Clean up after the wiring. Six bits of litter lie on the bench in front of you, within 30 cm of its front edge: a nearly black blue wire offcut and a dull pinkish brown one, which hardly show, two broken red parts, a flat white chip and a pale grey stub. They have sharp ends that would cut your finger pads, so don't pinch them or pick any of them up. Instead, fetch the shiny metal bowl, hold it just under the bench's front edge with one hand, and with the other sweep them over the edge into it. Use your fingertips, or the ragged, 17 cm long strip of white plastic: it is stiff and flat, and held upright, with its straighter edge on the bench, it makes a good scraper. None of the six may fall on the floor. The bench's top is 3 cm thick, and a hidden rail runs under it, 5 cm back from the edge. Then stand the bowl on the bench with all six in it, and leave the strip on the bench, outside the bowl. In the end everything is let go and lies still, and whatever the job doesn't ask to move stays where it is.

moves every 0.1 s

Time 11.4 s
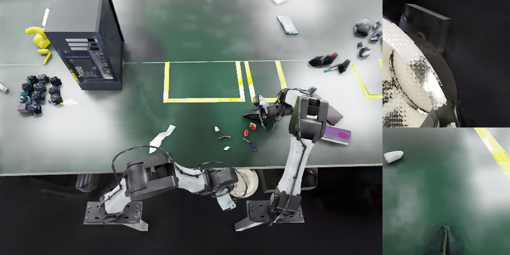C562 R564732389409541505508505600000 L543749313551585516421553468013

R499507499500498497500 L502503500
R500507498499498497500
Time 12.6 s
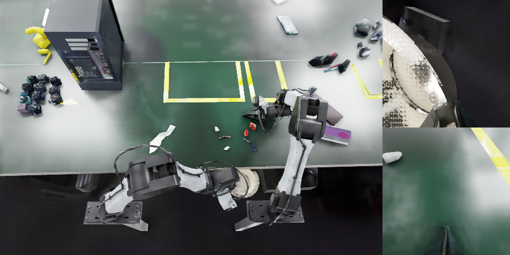C562 R563732390408540506508501600000 L544749313550585515421552468013

R492505463495498496500 L503499497
R491506459494497496500 L501500497
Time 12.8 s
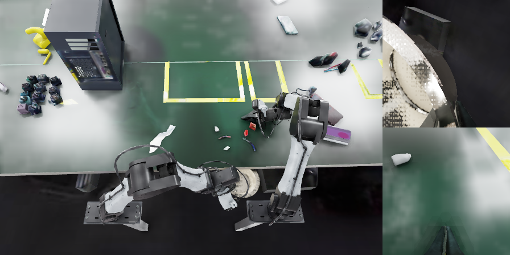C562 R562732385408538507507501600000 L544749313551585515421552468013

R492506460495497495500 L501500497
R493506460496497494500 L501500497
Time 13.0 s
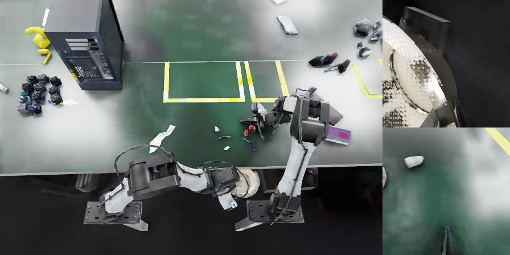C562 R560732380408538506507501600000 L544749313551585515421552468013

R493506459496497494500 L501500497
R493506459495497494500 L501500498
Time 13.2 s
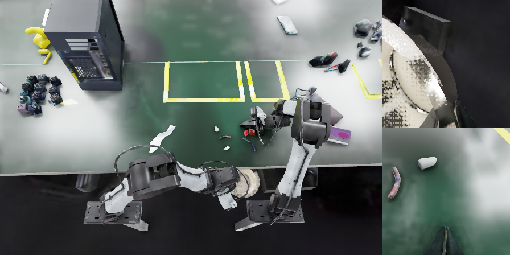C562 R558732375407537505506501600000 L544749313551585515421552468013

R493506459495497494500
R493506459496497493500
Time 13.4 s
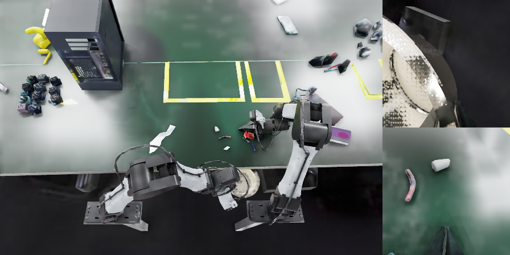C562 R557732371407537505506501600000 L544749313551585515421552468013

R493506459496497493500
R493506459495498493500
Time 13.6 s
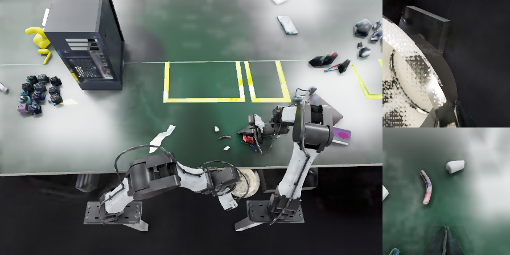C562 R555732365407538504504500600000 L544749313550585515421553468013

R494506459495498494500
R494506459494499494500
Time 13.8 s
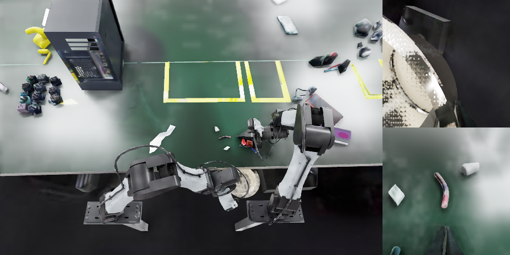C562 R554732362407538504504500600000 L544749313550585515421553468013

R494506460494499494500
R494506461494499493500
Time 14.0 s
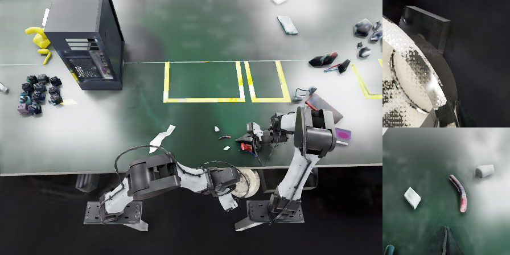C562 R553732357407537504504499600000 L544749313550585515421553468013

R495506462494499493500
R498506471494500493500
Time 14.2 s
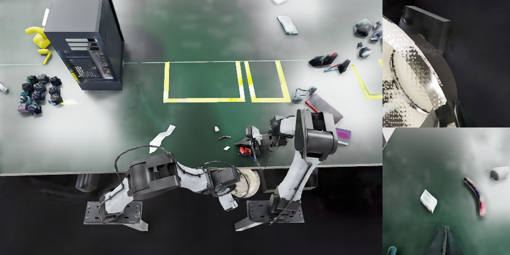C562 R551732352407538503503500600000 L544749313550585515421553468013

R501506480494500494500
R502506486495500494500
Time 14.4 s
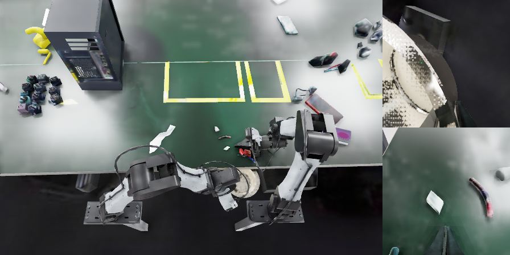C562 R551732351408538503503500600000 L544749313550585515421553468013

R503506487495500494500
R503506487495500494500
R503506487495500494500
R503506487495499494500
R503506487495499494500
R503506487495499494500
R503506487495500494500
R503506488495499494500
R503506487495499494500
R503506487496499494500
R503506488496500494500
R503506488496500494500
R500506480495499494500
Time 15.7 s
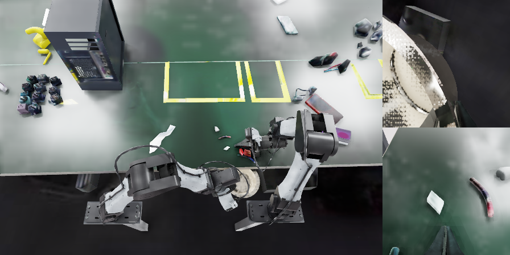C562 R551732351408538503504500600000 L544749313550585515421553468013

R498506472495499494500
R495506465495499494500
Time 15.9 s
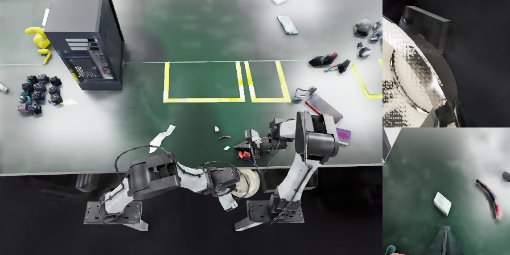C562 R550732348407538503503500600000 L544749313550585515421553468013

R495506462495500494500
R495507461494500494500
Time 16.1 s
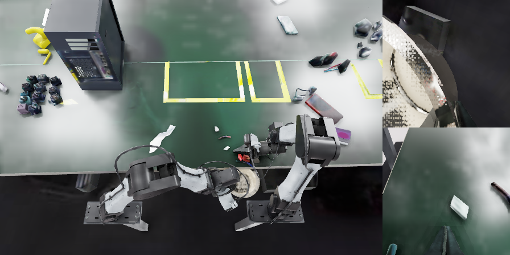C562 R548732343407538503503499600000 L544749313550585515421553468013

R495506461494500494500
R495506462494500494500
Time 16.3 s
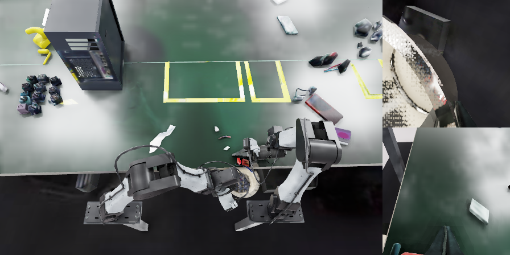C562 R547732339407538502502499600000 L544749313550585515421553468013

R495506462494500493500
R495506463494501494500
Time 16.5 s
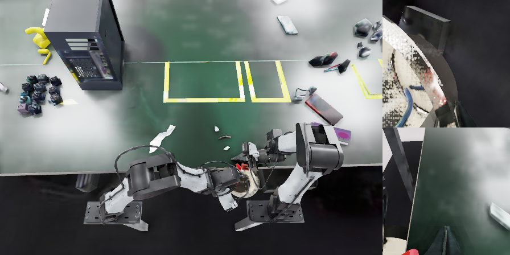C562 R546732334408538502502499600000 L544749313550585515421553468013

R495506463494501494500
R498493473494502494500
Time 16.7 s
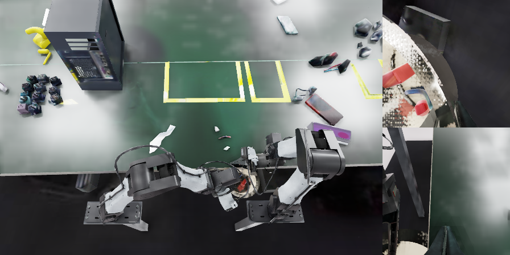C562 R545732331408538502501499600000 L544749313550585515421553468013

R501480483494502494500
R501461499496502496500
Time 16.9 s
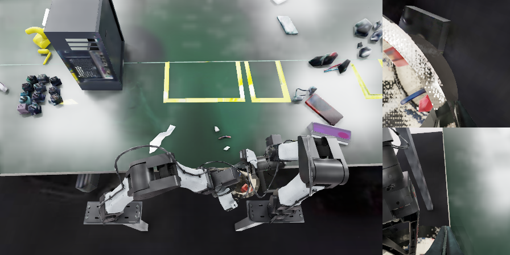C562 R545731326410544499501505600000 L544749313550585515421552468013

R497444513
R489448543506498504500
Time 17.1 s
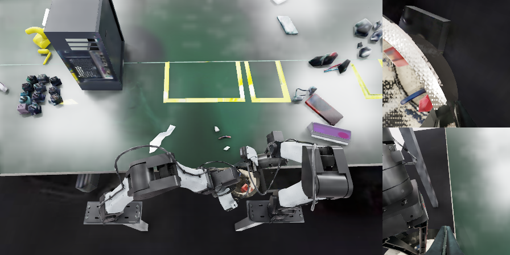C562 R545724327412548496500508600000 L544749313550585515421552468013

R482459560506494505500
R476473569503491506500
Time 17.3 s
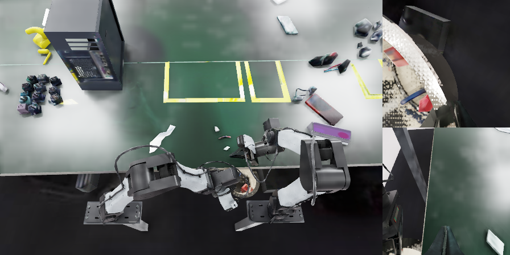C562 R543720335413548494496506600000 L544749313550585515421552468013

R473479572501490506500
R472480575502489506500 L489502500
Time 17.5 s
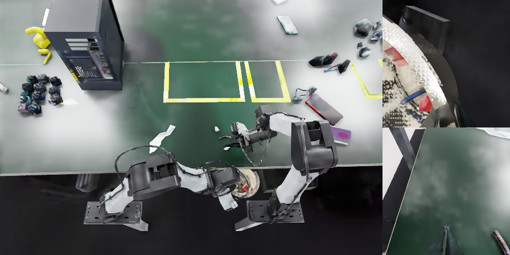C562 R537720349414548484488511599000 L544749313550585515421553468013

R472479577505489507500 L479504499
R473479577507489508500 L465505499
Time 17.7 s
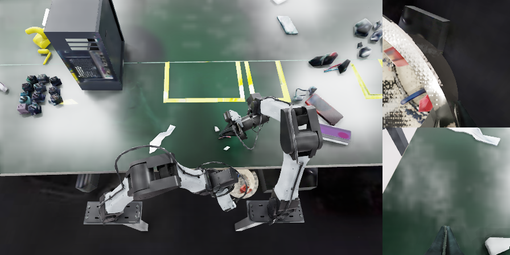C562 R532721362415548477481513597000 L541752312550585515421552468013

R474479576507489508500 L458500499
R478486563508491508500 L465488501
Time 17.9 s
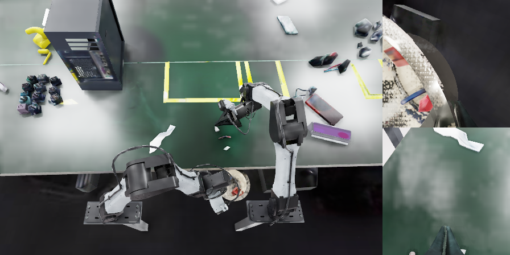C562 R528721374417548471474514596000 L534754310547587515419549468013

R483494551509493508500 L472481504501500496490
R490507530507496507500 L483483504500501496490
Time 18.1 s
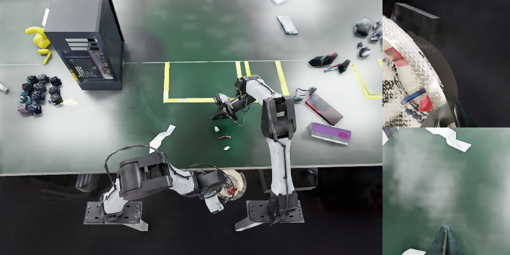C562 R525724381418548468469511594000 L530752311548586515420551468013

R494516518506499507500 L490488502
R497512509504501507500 L495491502
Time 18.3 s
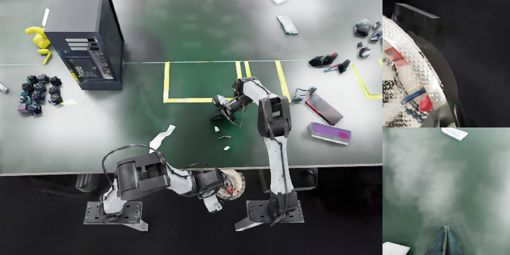C562 R525731382419548467467509594000 L529752311549586515420551468013

R498504506503502507500 L495492502
R498500504502502506500 L496491502
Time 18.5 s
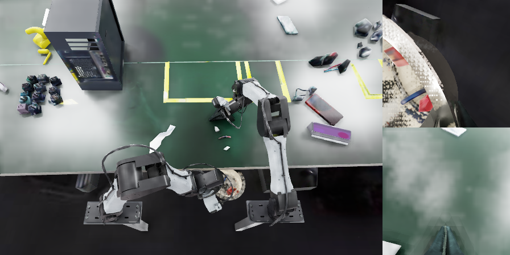C562 R524732383418547468467506594000 L529752311549586515420551468013

R499506501500502505500 L496491502
R502506489498502504500 L498493502
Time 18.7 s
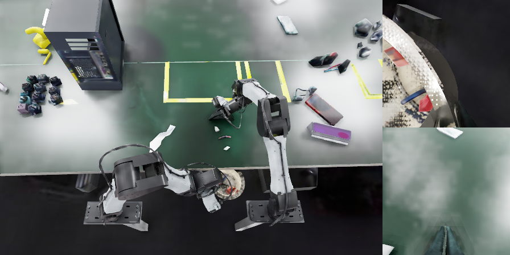C562 R524732384416545470468503595000 L529750311550585515421552468013

R505505478497502503500 L499496501
R509505468496501499500
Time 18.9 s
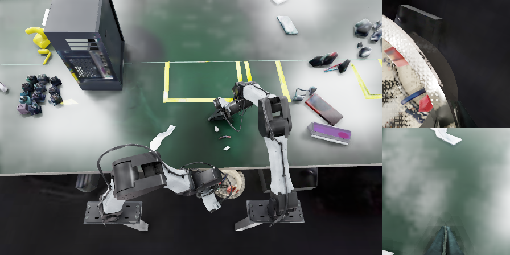C562 R523732382413540472469500595000 L529750311551585514421553468013

R511506463495500496500
R512506462496499494500
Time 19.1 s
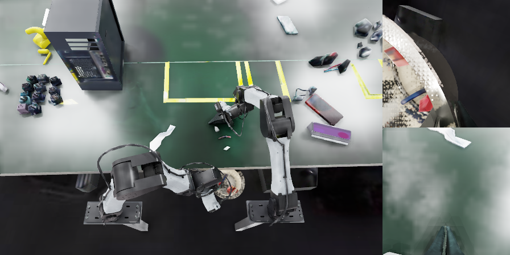C562 R524732377412539472470501595000 L528750311551585514421552469013

R512506462497499494500
R512506462498499493500
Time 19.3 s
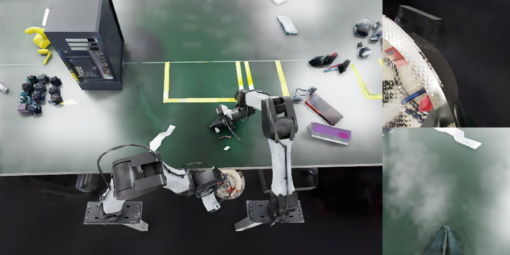C562 R525732373412538472470501595000 L528750311551585514421552469013

R512506461498498493500
R511506461497499492500
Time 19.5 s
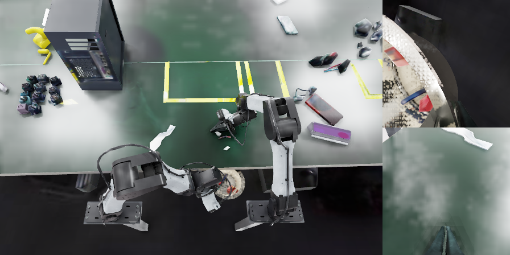C562 R525732368412538472470500595000 L528750311551585514421552469013

R510506461498499492500
R510506460497499492500
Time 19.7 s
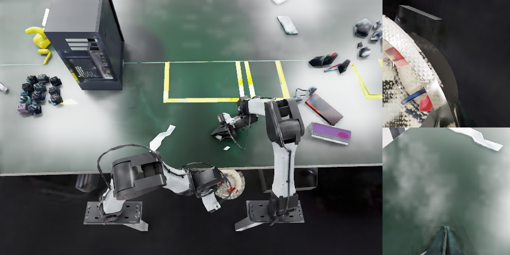C562 R526732363412538472469499595000 L528750311551585514421552469013

R510506460496499492500
R509506460496500492500
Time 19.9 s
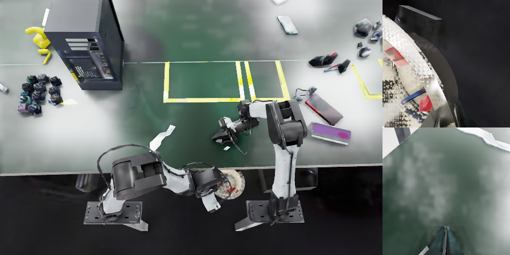C562 R526732359412538472469499595000 L528750311551585514421552469013

R508506460496501492500
R508506461495501492500
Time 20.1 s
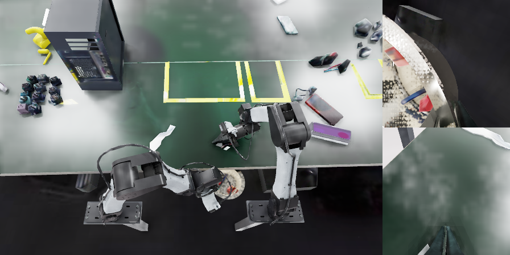C562 R527732353412538473470498595000 L528750311551585514421552469013

R508506463495502492500
R507506472495501492500
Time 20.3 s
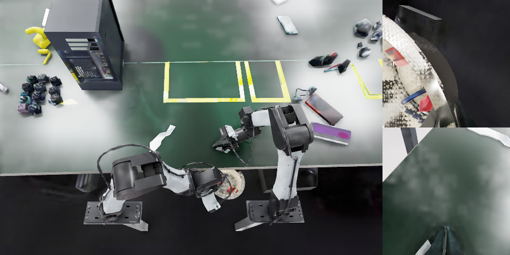C562 R527732349411538473471498596000 L528750311551585514421552469013

R507506480494501491500
R507506487496500492500
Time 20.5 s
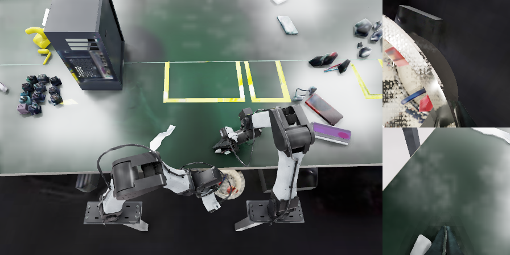C562 R527732348412538473471500596000 L528750311551585514421552469013

R507506488497500493500
R507506488497500493500
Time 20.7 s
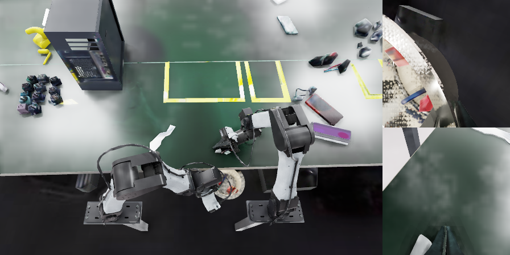C562 R527732348412538473471500596000 L528750311551585514421552469013

R507506488497500493500
R507506488497500493500
R507506488497500493500
R507506488497500493500
R507506488497500493500
R507506488497500493500
R507506488497500493500
R507506488497500493500
R507506480497500493500 L494500500
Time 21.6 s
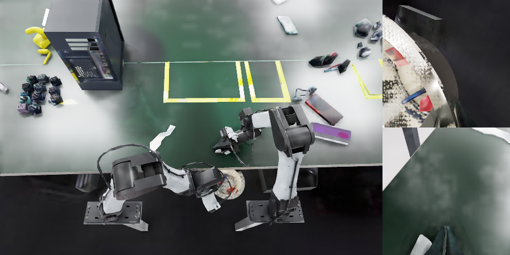C562 R527732348411538474471500596000 L528749311551585514421553469013

R507506473497501493500 L488500500
R507506465496501492500 L489500500
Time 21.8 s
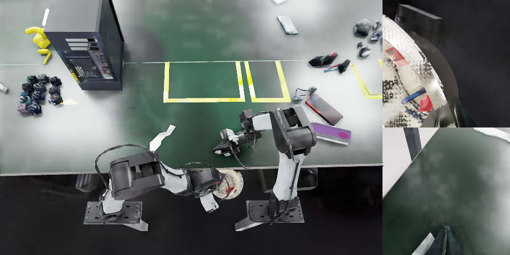C562 R527732345411538474471498596000 L526749311551585515421553468013

R507506462495501492500 L494501500
R507506461495501492500
